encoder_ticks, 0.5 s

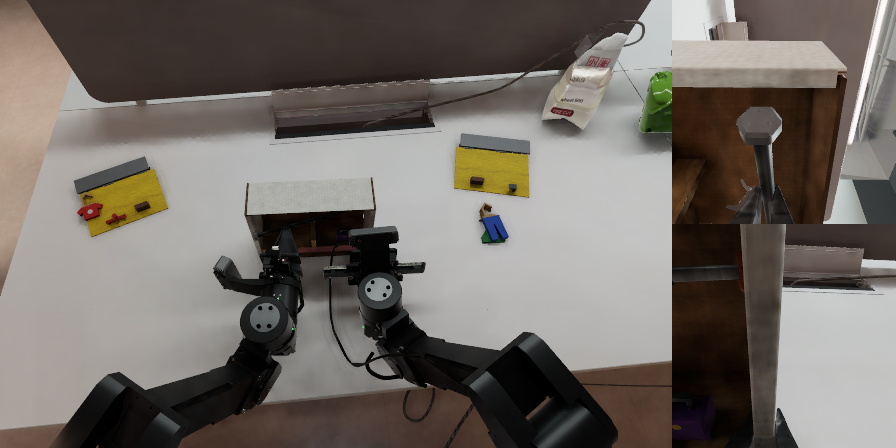R joints 31 133 69 52 31 7, 536 -82 61, 98 -1 -21, -1 -100 0, 9. L joints -32 128 63 67 -29 -87, 513 63 129, 100 -8 0, 0 0 100, 6. Camera 164 0 748, 51 -3 -86, -6 -100 0
2399,3558,2834,2637,2404,2124,9,1687,3501,2765,2814,1719,1057,6

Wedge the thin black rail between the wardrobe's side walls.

2400,3557,2834,2631,2404,2122,0,1672,3518,2797,2797,1709,1057,0
